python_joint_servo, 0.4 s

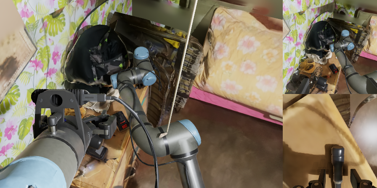R joints -62 -152 -39 -76 93 66, 829 80 23, 3 4 -100, -61 -79 -5, 43. L joints -123 -78 -31 -126 119 -34, 217 79 814, 70 13 -70, 18 -98 0, 87. Camera -9 -90 1313, 51 9 -85, 18 -98 0
right.servo_j([-1.077, -2.658, -0.679, -1.321, 1.620, 1.150])
right.gripper.move(0.043)
left.servo_j([-2.143, -1.366, -0.545, -2.199, 2.075, -0.597])
left.gripper.move(0.087)

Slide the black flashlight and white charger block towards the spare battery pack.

right.servo_j([-1.078, -2.661, -0.686, -1.312, 1.620, 1.150])
right.gripper.move(0.042)
